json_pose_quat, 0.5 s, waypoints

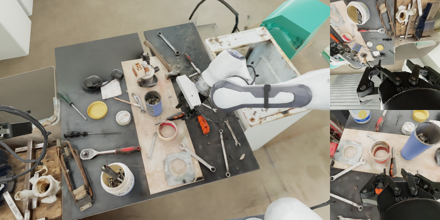R 504 -110 51, -13 48 -86, 96 27 0, 57. L 349 358 382, 47 -1 -88, 0 100 0, 88. Camera 117 8 843, 46 -6 -89, -12 -99 0
{"right": {"position": [0.504, -0.110, 0.051], "rotation": [0.207, -0.583, -0.770, -0.158], "gripper": 0.057}, "left": {"position": [0.349, 0.358, 0.382], "rotation": [0.245, 0.002, 0.970, -0.003], "gripper": 0.088}}

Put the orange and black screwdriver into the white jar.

{"right": {"position": [0.510, -0.102, 0.034], "rotation": [0.205, -0.594, -0.761, -0.161], "gripper": 0.058}}
